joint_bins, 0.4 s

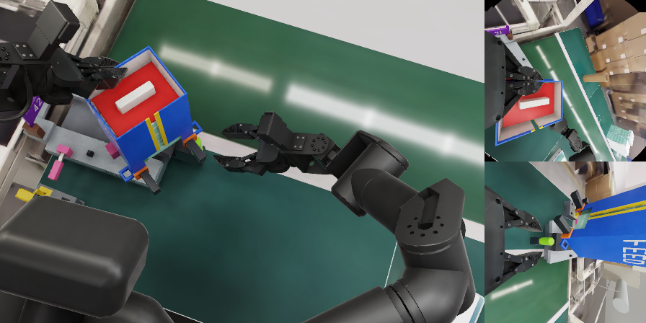R joints 77 -133 -37 -97 -67 -23 31, 425 -43 160, -2 85 -53, 100 4 3, 51. L joints 62 106 89 -136 141 49 47, 406 136 390, 60 -37 -71, -55 -84 -3, 4. Camera 51 -217 1200, 32 11 -94, 34 -94 0

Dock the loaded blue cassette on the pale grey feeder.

135 126 126 126 128 127 116 121 128 112 125 132 132 128 140 0
